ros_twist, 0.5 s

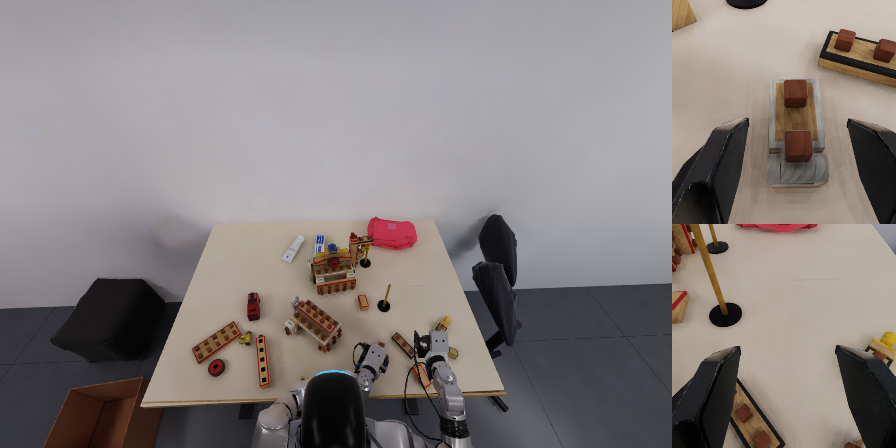R 291 -297 137, 93 4 -37, 4 -100 -1, 53. L 262 -155 38, 76 -41 -51, -48 -88 -1, 56. Camera -61 -8 1004, 70 1 -72, 2 -100 1

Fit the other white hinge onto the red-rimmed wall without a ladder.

right_twist: {linear: {x: 0.000, y: 0.000, z: 0.000}, angular: {x: 0.00, y: 0.00, z: 0.00}}
right_gripper: {position: 0.054}
left_twist: {linear: {x: 0.028, y: -0.014, z: -0.018}, angular: {x: -0.01, y: 0.01, z: 0.02}}
left_gripper: {position: 0.057}
